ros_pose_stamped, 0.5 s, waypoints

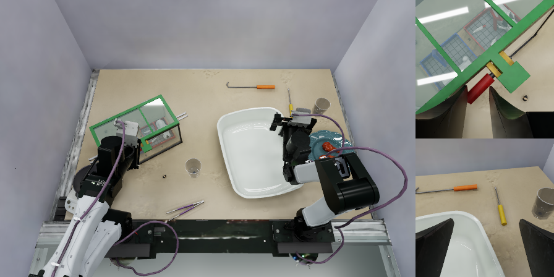R 389 -285 145, 99 -16 1, -16 -99 1, 88. L 245 270 154, 83 -9 -55, -17 -98 -10, 28. Camera -150 22 976, 47 0 -88, -1 -100 0
right_pose: {position: {x: 0.3889, y: -0.2846, z: 0.1454}, orientation: {x: 0.700, y: -0.050, z: 0.710, w: 0.060}}
right_gripper: {position: 0.0878}
left_pose: {position: {x: 0.2450, y: 0.2702, z: 0.1544}, orientation: {x: -0.874, y: 0.098, z: -0.476, w: 0.004}}
left_gripper: {position: 0.0279}

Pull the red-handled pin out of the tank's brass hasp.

right_pose: {position: {x: 0.3889, y: -0.2846, z: 0.1455}, orientation: {x: 0.700, y: -0.050, z: 0.710, w: 0.060}}
left_pose: {position: {x: 0.2462, y: 0.2696, z: 0.1576}, orientation: {x: -0.870, y: 0.108, z: -0.482, w: 0.005}}
left_gripper: {position: 0.0000}
